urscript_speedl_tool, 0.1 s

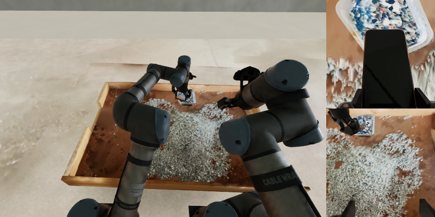R 296 474 437, 3 88 48, 100 -2 -2, 88. L 140 773 806, 4 100 3, 88 -2 -48, 73. Camera 901, 1 74 67, 100 -1 0

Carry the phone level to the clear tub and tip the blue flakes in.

speedl(in_tool([0.000, 0.000, 0.000, 0.00, 0.00, 0.00]), a=5) # right
rq_move(0) # right
speedl(in_tool([-0.003, 0.002, 0.001, 0.00, 0.00, 0.00]), a=5) # left
rq_move(159) # left
